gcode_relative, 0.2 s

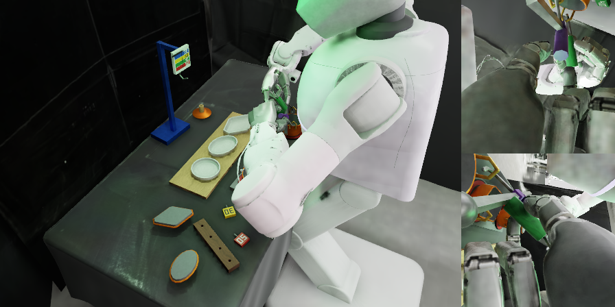R 270 -129 146, -72 60 -36, -67 -46 58, 17, tips -41 -84 196, -40 -108 195, -24 -79 95, -4 -81 90, 15 -87 80. L 253 -47 164, -12 -80 -58, 84 -40 38, 31, tips -46 77 196, -45 117 196, -25 78 98, -4 80 93, 15 85 83. Camera -16 879 870, 32 -66 -68, -90 -43 -2

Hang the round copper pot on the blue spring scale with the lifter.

T1 G91 G1 X-0.1 Y0.1 Z8.6 A0.0 B0.0 C0.0 S0.0
T2 G91 G1 X2.1 Y5.6 Z10.7 A0.0 B0.0 C0.0 S34.3
